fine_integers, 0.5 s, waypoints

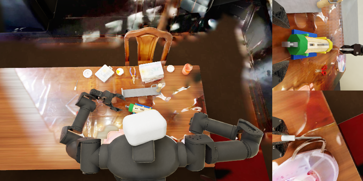R 161 -413 18, -7 -18 -98, -92 40 0, 12. L 345 115 90, -24 -83 -50, -96 28 0, 74. Camera 28 25 1325, 33 0 -94, -2 -100 0
16077,-41255,1806,16325,-24931,1626,1215,34526,11500,9036,13181,-17515,7603,7421

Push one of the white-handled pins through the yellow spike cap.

17508,-39757,6691,15508,-25906,720,0,34517,11476,9034,13196,-17524,7600,7502
